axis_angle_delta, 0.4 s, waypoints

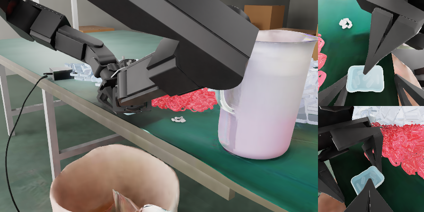R 347 9 30, 52 72 -46, 81 -58 1, 0. L 343 31 16, 0 -75 -66, -100 -1 1, 77. Camera -161 -726 337, 60 73 -33, 77 -63 1

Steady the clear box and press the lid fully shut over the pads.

right position: -0.5 -0.3 -1.1; rotation: -0.41 0.89 -0.18 2.0
left position: 0.5 0.6 0.4; rotation: 0.59 -0.62 0.52 0.9; gripper: 7.8
